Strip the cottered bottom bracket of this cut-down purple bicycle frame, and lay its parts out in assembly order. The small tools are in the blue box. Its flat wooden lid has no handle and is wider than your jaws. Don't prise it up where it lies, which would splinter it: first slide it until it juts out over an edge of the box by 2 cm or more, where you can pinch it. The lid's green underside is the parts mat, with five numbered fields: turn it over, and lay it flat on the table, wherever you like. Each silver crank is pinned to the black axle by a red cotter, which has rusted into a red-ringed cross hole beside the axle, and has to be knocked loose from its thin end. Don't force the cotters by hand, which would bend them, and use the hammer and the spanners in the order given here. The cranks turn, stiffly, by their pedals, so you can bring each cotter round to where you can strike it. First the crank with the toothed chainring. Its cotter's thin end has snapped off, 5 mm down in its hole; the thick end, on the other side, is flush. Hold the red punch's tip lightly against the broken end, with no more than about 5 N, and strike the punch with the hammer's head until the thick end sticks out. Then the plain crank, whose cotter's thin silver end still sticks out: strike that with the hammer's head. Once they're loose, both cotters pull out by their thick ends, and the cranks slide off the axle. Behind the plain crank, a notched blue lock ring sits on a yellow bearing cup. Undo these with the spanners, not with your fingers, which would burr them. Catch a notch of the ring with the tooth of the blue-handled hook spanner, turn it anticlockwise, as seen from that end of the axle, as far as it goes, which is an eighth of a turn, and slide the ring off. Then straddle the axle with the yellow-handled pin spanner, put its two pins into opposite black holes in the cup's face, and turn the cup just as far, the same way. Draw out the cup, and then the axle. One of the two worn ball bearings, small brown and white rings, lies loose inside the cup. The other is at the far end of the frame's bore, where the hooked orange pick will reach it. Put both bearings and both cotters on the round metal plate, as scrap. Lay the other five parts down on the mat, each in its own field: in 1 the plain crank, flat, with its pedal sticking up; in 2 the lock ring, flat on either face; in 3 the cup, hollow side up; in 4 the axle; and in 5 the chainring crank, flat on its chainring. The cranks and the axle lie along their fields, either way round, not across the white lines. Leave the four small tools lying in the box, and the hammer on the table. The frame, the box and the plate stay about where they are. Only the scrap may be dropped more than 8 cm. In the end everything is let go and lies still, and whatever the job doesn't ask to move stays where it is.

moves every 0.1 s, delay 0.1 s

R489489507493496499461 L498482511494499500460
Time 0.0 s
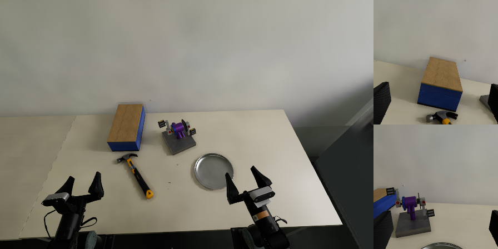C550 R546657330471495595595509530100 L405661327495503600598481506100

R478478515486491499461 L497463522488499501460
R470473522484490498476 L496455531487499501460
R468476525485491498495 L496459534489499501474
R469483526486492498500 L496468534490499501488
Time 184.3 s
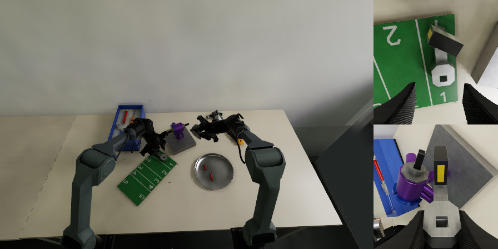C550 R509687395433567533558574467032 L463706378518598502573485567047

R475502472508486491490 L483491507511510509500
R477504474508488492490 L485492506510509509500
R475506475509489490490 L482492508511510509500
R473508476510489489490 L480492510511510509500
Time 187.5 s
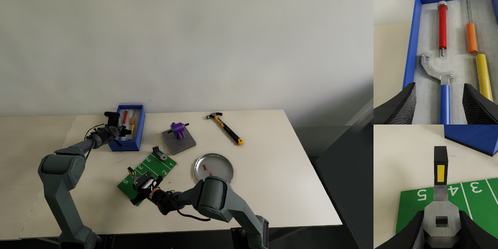C550 R441707339432547557568509573032 L407694408487570570598517501047

R479503487514493501490
R484501491511494501490
R490503496508496501490
R494505499506498501490
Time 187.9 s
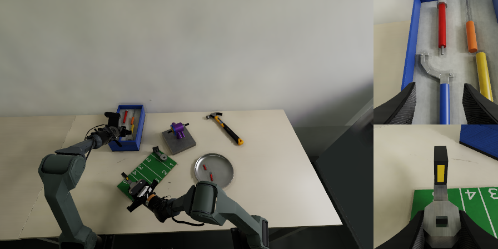C550 R436710335429542557563503577032 L407695408487571570598517501047

R496507500505498501490
R496507500504498501490
R496506500504498501490
R496506500504499502490
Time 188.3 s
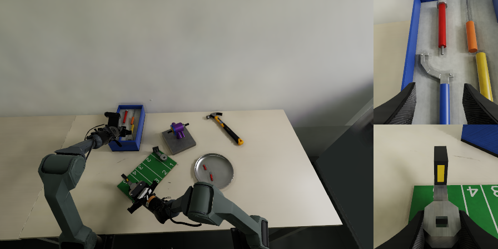C550 R436713335429542557563501577032 L407695408487571570598517501047

R496504500504499502490
R496502500504499502490
R496499500504498502490
R496497499504498502490
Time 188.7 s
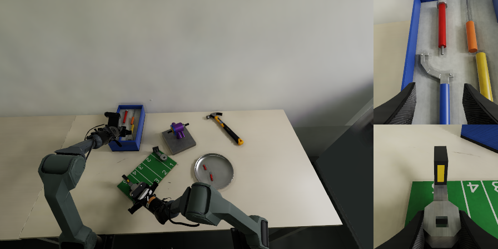C550 R436715336430542557564501577032 L407695408487571570598517501047

R496497500503498502490
R496498500503499502490
R496498500503499501490
R497498500503499501490
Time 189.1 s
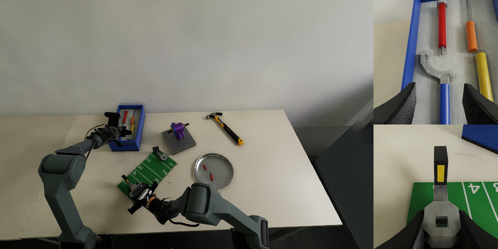C550 R436715336429541557563501577032 L407695408487571570598517501047

R498498499
hold
hold
hold
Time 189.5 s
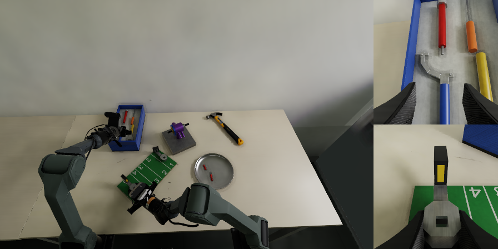C550 R435714336428539558563501578032 L407695408487571570598517501047

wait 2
R500505501
R499508502501500501490
R498509503
R499506503
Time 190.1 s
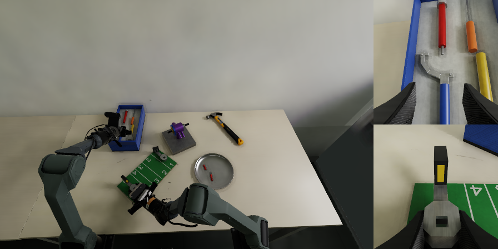C550 R435716336428539558562499578032 L407695408487571570598517501047

R499504502
R499505502
R500504502
R500504502
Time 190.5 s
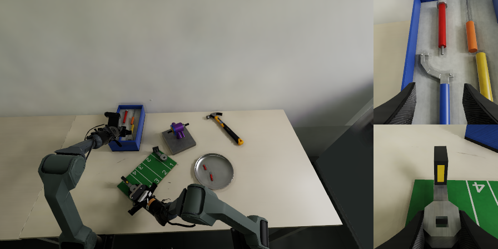C550 R435718336428538557562499579032 L407695408487571570598517501047

R500504502
R500502501
hold
hold
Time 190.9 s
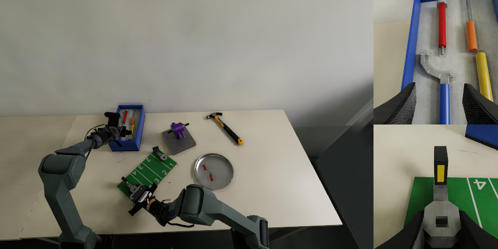C550 R435719336428538558562499578032 L407695408487571570598517501047

hold
R500500502
hold
R500500501501500500516
R500500501501500500516
R500500501500500500513
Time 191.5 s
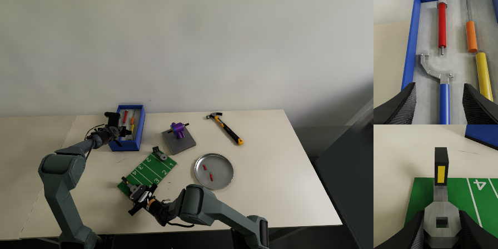C550 R434718336427536558562500578046 L407695408487571570598517501047

R501503499
R502504499
R502504499
R502504499
R502504499
R502503499
